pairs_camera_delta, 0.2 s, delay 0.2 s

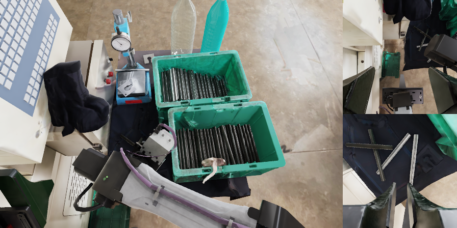R -81 153 572, 18 -6 98, 80 58 -11, 18. L -246 115 318, -4 -47 88, 100 -4 2, 87. Camera 706, 0 -44 -90

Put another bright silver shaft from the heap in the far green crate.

R: position x=-3 y=+23 z=+39 rotation rx=+2.2 ry=+5.3 rz=+2.0 grip=-1 | L: position x=+0 y=+0 z=+0 grip=+1
